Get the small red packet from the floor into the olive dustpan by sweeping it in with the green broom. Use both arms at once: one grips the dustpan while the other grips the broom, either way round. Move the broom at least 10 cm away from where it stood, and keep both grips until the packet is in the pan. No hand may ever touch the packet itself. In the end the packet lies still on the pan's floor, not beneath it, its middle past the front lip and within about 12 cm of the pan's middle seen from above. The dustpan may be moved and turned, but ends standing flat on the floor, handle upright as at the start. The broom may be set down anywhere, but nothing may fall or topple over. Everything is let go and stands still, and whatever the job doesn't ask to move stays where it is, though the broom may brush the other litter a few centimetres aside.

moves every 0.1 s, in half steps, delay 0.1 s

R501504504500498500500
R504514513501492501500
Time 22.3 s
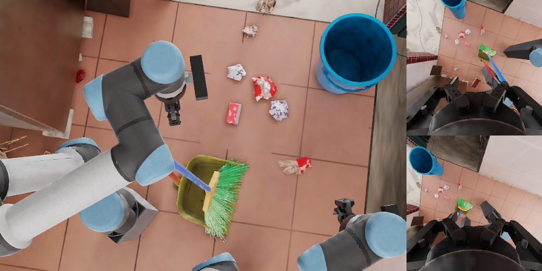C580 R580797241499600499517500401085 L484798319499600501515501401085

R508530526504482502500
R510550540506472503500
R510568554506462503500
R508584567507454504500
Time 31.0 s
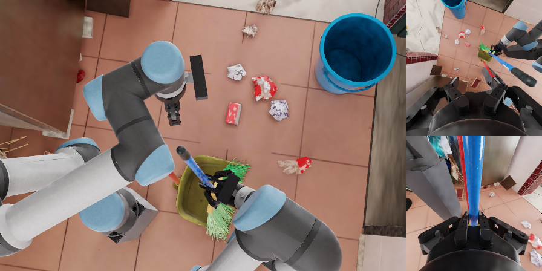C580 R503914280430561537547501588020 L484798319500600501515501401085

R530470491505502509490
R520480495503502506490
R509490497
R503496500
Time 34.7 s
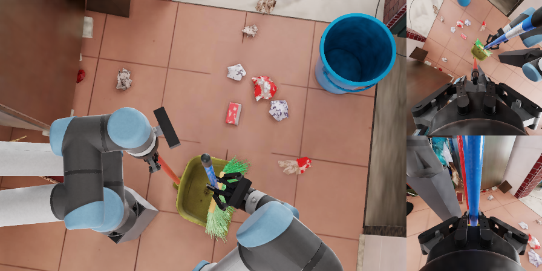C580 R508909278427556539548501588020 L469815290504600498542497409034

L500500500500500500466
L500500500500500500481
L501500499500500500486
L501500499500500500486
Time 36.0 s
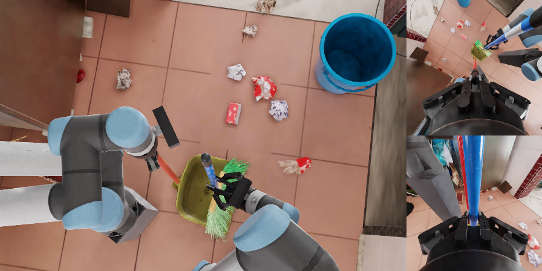C580 R508907279427556539548501588020 L469813290504600498542497409014

R499494499 L500492500
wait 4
L506496500
R501498501 L513492499
R501494510 L513484507
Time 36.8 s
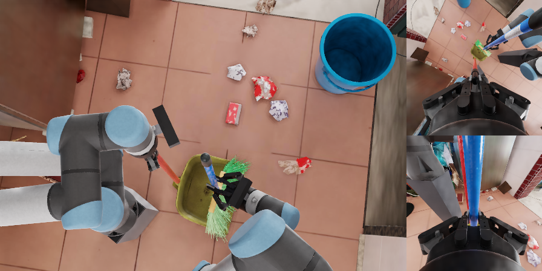C580 R508906278427556539548501588020 L469811290504600498542497409014

R504488518 L509478516
R505490526501498499490 L505480526
R508492531 L505484528501498501490
R505496526 L502492523
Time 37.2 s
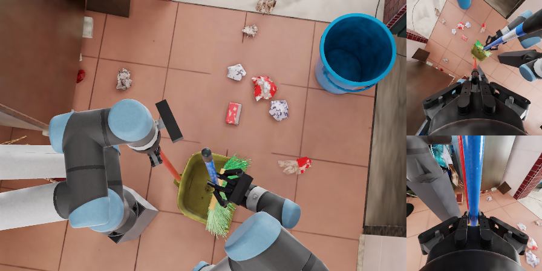C580 R509904282427556539548501588020 L471808293503600498542497409014

R505498526 L498494524
R505502526499500499490 L495498527
R506502533 L495498532
R506502533500498497490 L496498534
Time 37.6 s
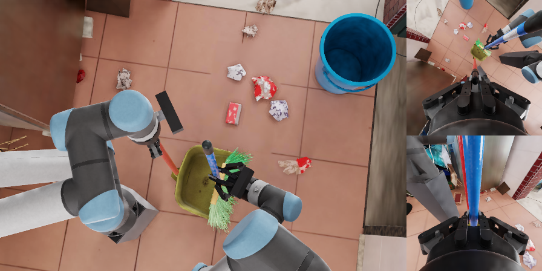C580 R510904286427556539548501588020 L470807297503600499542498409014

R506502533 L496498534
R506502533 L496496534
R506502530499500499490 L496496528499498499490
R506502530 L495496530
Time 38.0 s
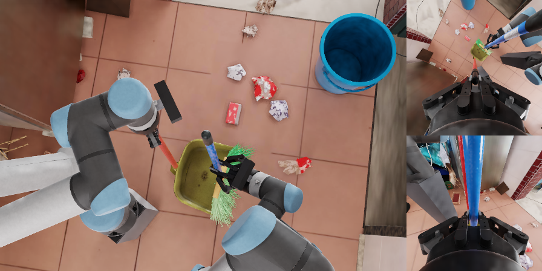C580 R511904292427557538547500588020 L470807303503600499542498409014

R506504530499498496490 L495498530
R506504533 L496498534
R506504533 L496498534
R506504533 L495498535500498500490
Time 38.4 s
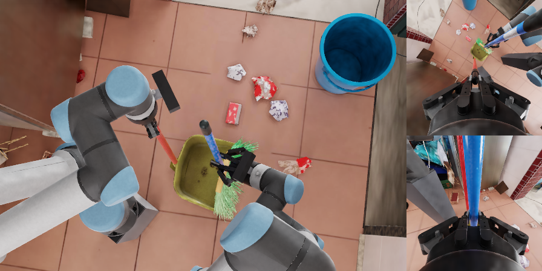C580 R512904298428558538546500589020 L469807309503600498543497410014

R506502533 L493496534
R506502530499498499490 L495496530
R506502530 L495496530
R505504531 L496498531
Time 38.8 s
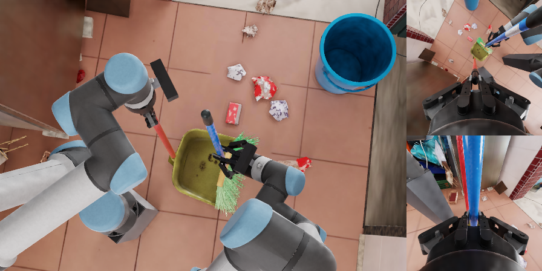C580 R513904303428559537546500589020 L468806315502600498544497410014

R506504533500500497490 L496498534
R506504533 L495498532501498499490
R506502533 L495496532
R506502533499498499490 L493496534
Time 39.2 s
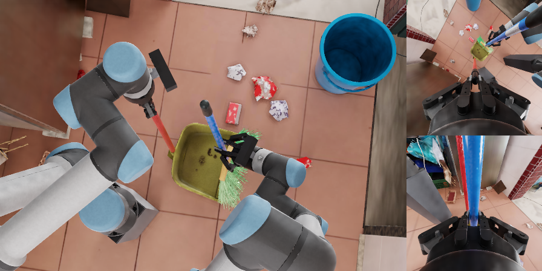C580 R515905309429560537546499589020 L467806320503600498544497410014

R503502530 L496496531
R505504528 L494498531
R505504528500498497490 L494498531500498500490
R506504533 L491498534
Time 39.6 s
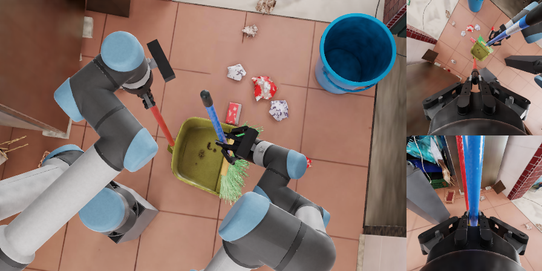C580 R516905314429560536545499589020 L466806326503600498544497410014

R506504533 L492498532
R506506533 L492498532
R506504533 L493498534
R505504528499500499490 L494498528
